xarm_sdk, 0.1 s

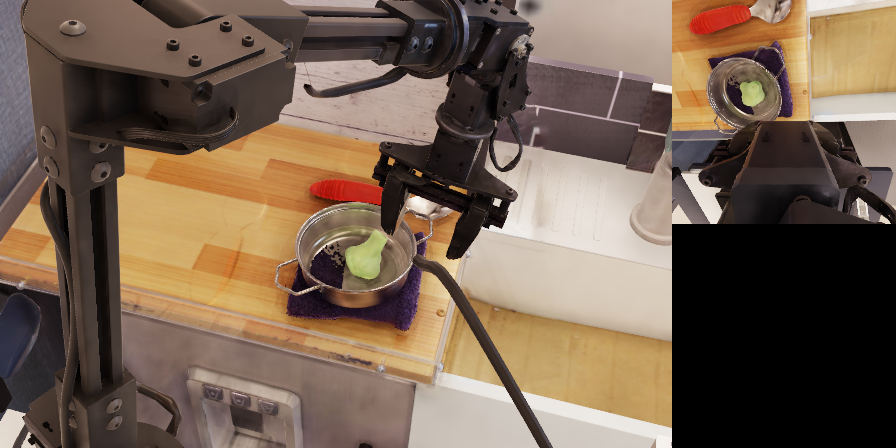R 254 -129 105, -13 14 -98, -11 -99 -12, 40. Camera -175 -185 587, 64 19 -75, 28 -96 0
arm.set_servo_cartesian([254.0, -129.3, 104.8, -172.8, 8.5, -5.4])
arm.set_gripper_position(676)

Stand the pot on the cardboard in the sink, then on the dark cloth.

finish()
